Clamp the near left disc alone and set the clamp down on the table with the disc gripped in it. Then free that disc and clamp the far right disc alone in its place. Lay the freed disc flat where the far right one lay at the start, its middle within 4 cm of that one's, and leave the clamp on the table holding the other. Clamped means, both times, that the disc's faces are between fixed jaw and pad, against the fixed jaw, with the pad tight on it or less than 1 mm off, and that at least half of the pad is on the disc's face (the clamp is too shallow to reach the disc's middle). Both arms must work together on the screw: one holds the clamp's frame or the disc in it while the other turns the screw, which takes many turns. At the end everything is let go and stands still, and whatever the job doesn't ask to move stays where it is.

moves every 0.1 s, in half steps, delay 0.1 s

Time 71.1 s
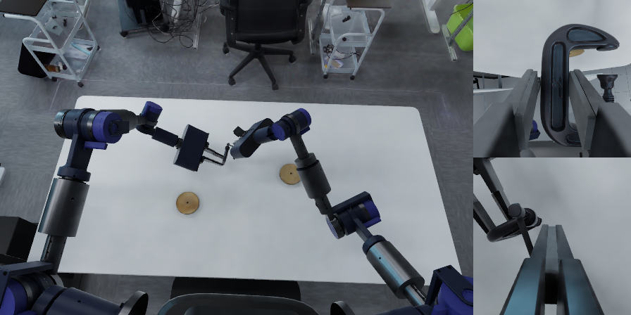C564 R498766391461586533563499577000e577745310 L487783382586548483525489596023e399672354

R493502485
R484502481
R482502475
R482502475
R480500476
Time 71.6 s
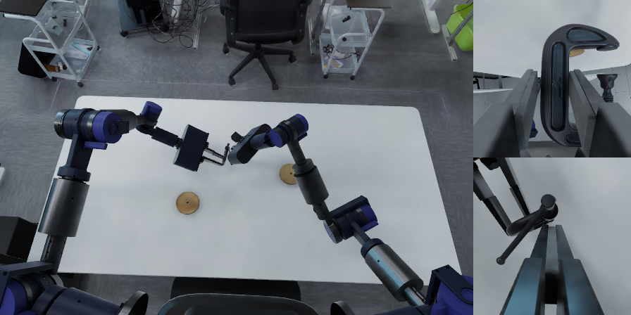C564 R496766386461586533563499577000e576747308 L486783382586548483525489596023e399672354

R489500487
R484500495
R476498496
R482498496
R485496507e497486514
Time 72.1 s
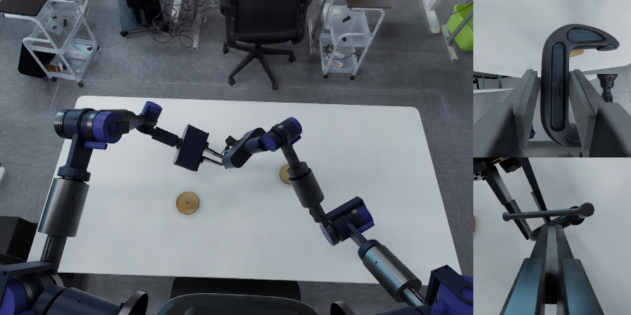C564 R491766383461586533563499578000e573746307 L487783382586548483525489596023e399672354

R481496516e496480520
R477492518
R477494518
R477494518
R477494518
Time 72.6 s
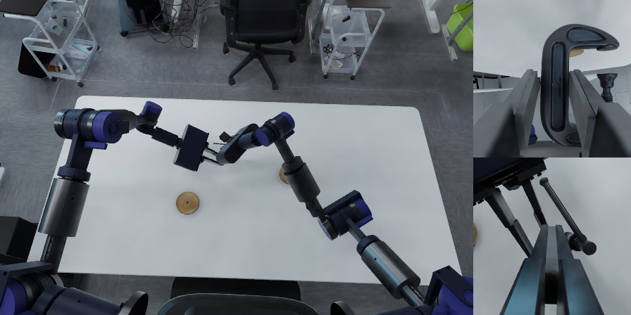C564 R486766387461586533563499578000e571742310 L487783382586548483525489596023e399672354

R477492518
R481494514
R489496517
R496496524
R498496518
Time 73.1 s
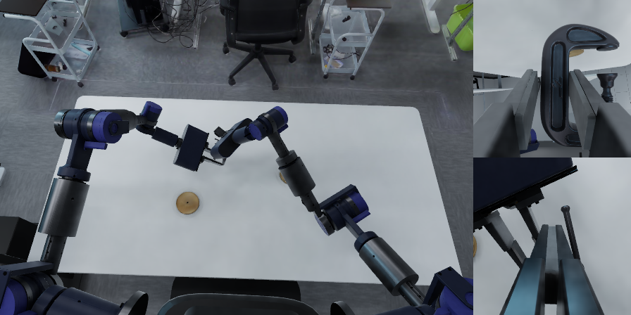C564 R482765392461586533563499577000e568738313 L487783382586548483525489596023e399672354

R505498516
R514498519
R518498523
R518500523
R518500523
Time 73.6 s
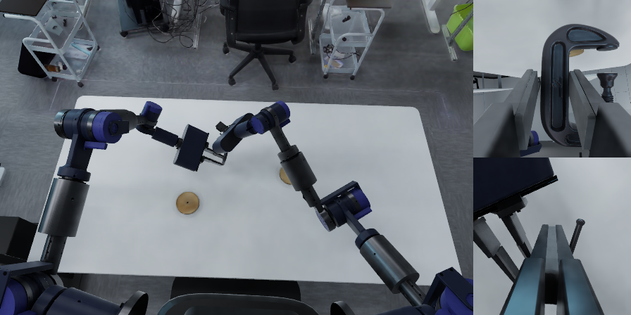C564 R484764396460586532563500578000e569736315 L487783382586548483525489596023e399672354

R523500514
R527502506
R518502504
R516506495
R519504484
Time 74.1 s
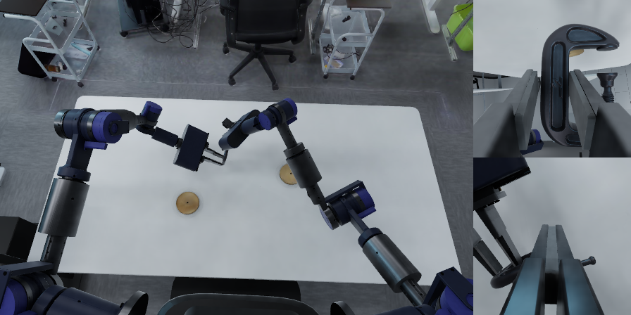C564 R489764399460586533563499578000e572737316 L487783382586548483525489596023e399672354

R523506482
R523508482
R523508482
R523508482
R523508482e507520483
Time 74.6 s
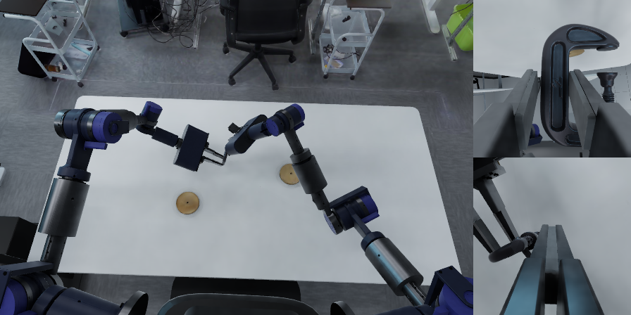C564 R495765394460586533563499578000e576742313 L487783382586548483525489596023e399672354

R519506484e503516484
R510506479
R504504474
R500504482
R493502485
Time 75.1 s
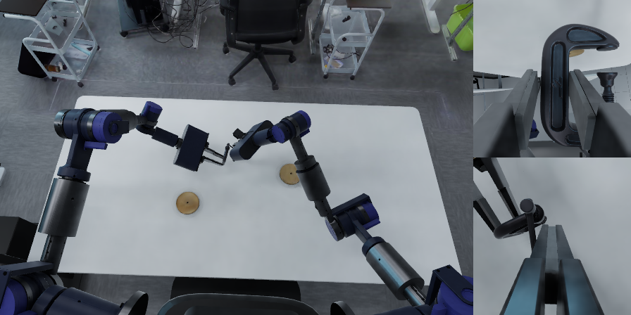C564 R498766390460586533563499578000e577746310 L487783382586548483525489596023e399672354

R484500481
R482502475
R482502475
R480502476
R489500487
